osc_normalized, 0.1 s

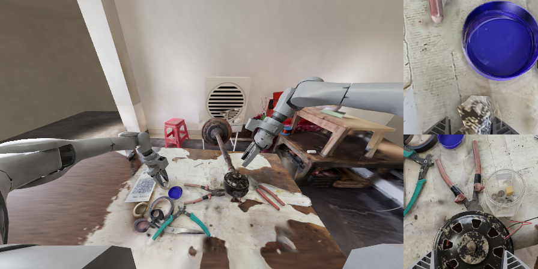R 324 -194 265, -8 43 -90, 94 -28 -22, 61. L 372 265 26, -7 -26 -96, -96 29 0, 37. Base. Camera -109 27 667, 87 0 -50, 0 -100 0

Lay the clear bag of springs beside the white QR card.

[0.000, 0.000, 0.000, 0.000, 0.000, 0.000, -0.04, -0.009, -0.008, 0.017, -0.001, 0.003, -0.006, 0.47, 0.000, 0.000, 0.000]
